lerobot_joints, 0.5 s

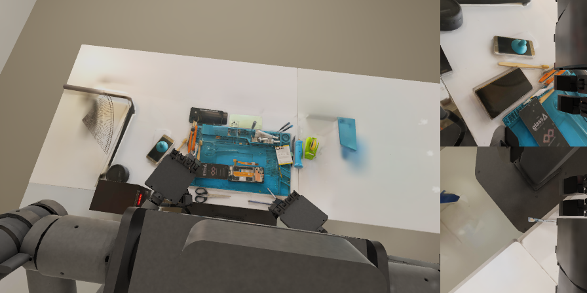R joints 94 -47 -3 84 -111 -41 -41, 87 -224 40, -28 -14 -95, -96 -5 29, 72, tips -106 -35 153, -141 -109 146, -123 -133 147, -52 -80 42, -35 -101 41. L joints -25 -99 -73 112 -141 -32 11, 209 220 151, 7 26 -96, 96 23 13, 76, tips -107 43 150, -142 125 146, -117 143 148, -47 84 40, -29 104 40. Camera 87 50 1035, 29 4 -96, 14 -99 0
{"right_j1.pos": 94.0, "right_j2.pos": -46.6, "right_j3.pos": -2.8, "right_j4.pos": 84.2, "right_j5.pos": -110.9, "right_j6.pos": -40.6, "right_j7.pos": -41.1, "right_grip.pos": 44, "right_thumb_x.pos": -106.2, "right_thumb_y.pos": -35.3, "right_thumb_z.pos": 152.8, "right_index_x.pos": -140.7, "right_index_y.pos": -108.5, "right_index_z.pos": 146.2, "right_middle_x.pos": -122.6, "right_middle_y.pos": -132.8, "right_middle_z.pos": 147.1, "right_ring_x.pos": -51.5, "right_ring_y.pos": -80.1, "right_ring_z.pos": 41.7, "right_little_x.pos": -35.0, "right_little_y.pos": -101.4, "right_little_z.pos": 40.5, "left_j1.pos": -24.5, "left_j2.pos": -98.9, "left_j3.pos": -72.8, "left_j4.pos": 111.8, "left_j5.pos": -140.9, "left_j6.pos": -32.5, "left_j7.pos": 11.4, "left_grip.pos": 45, "left_thumb_x.pos": -107.0, "left_thumb_y.pos": 43.2, "left_thumb_z.pos": 149.7, "left_index_x.pos": -141.7, "left_index_y.pos": 125.0, "left_index_z.pos": 146.1, "left_middle_x.pos": -117.0, "left_middle_y.pos": 142.8, "left_middle_z.pos": 148.0, "left_ring_x.pos": -47.0, "left_ring_y.pos": 83.8, "left_ring_z.pos": 39.6, "left_little_x.pos": -28.9, "left_little_y.pos": 103.8, "left_little_z.pos": 39.8}

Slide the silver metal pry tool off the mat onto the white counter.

{"right_j1.pos": 99.9, "right_j2.pos": -44.3, "right_j3.pos": -5.1, "right_j4.pos": 83.5, "right_j5.pos": -116.0, "right_j6.pos": -39.0, "right_j7.pos": -32.9, "right_grip.pos": 43, "right_thumb_x.pos": -105.8, "right_thumb_y.pos": -35.1, "right_thumb_z.pos": 152.9, "right_index_x.pos": -140.4, "right_index_y.pos": -108.1, "right_index_z.pos": 145.4, "right_middle_x.pos": -122.2, "right_middle_y.pos": -132.5, "right_middle_z.pos": 147.8, "right_ring_x.pos": -51.5, "right_ring_y.pos": -80.2, "right_ring_z.pos": 41.9, "right_little_x.pos": -35.2, "right_little_y.pos": -101.5, "right_little_z.pos": 40.0, "left_j1.pos": -24.5, "left_j2.pos": -98.9, "left_j3.pos": -72.8, "left_j4.pos": 111.8, "left_j5.pos": -140.9, "left_j6.pos": -32.5, "left_j7.pos": 11.4, "left_grip.pos": 45, "left_thumb_x.pos": -106.9, "left_thumb_y.pos": 43.4, "left_thumb_z.pos": 149.6, "left_index_x.pos": -142.2, "left_index_y.pos": 125.4, "left_index_z.pos": 145.9, "left_middle_x.pos": -117.0, "left_middle_y.pos": 142.7, "left_middle_z.pos": 148.0, "left_ring_x.pos": -47.0, "left_ring_y.pos": 83.8, "left_ring_z.pos": 39.7, "left_little_x.pos": -28.9, "left_little_y.pos": 103.8, "left_little_z.pos": 40.1}
